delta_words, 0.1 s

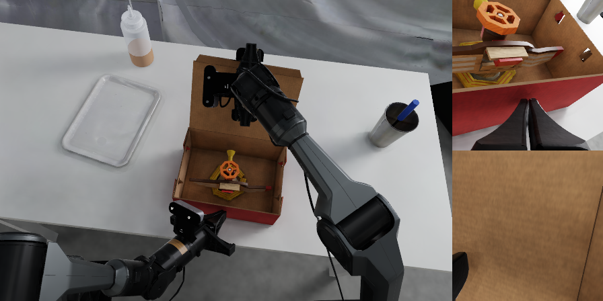R 71 631 449, 2 80 60, 4 -60 80, 98. L 24 769 186, 62 47 63, 79 -38 -48, 0. Camera 851, 4 91 41, 100 -5 0

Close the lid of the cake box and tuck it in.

R right 3 down 10 near 5 cw 1 open 1 L tipaway 0
